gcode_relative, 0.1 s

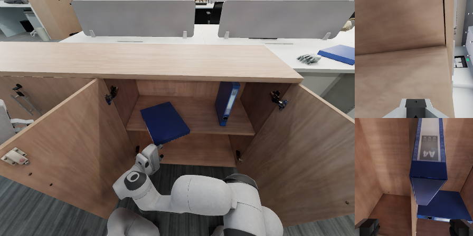R 333 152 489, 81 -58 -10, 13 0 99, 75. L 217 553 830, 66 -66 -37, 21 -31 93, 0. Camera -59 38 1168, 70 4 -71, 5 -100 0

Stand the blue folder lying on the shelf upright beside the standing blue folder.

T1 G91 G1 X-2.1 Y3.1 Z0.1 A-0.2 B-0.5 C0.3 S74.9
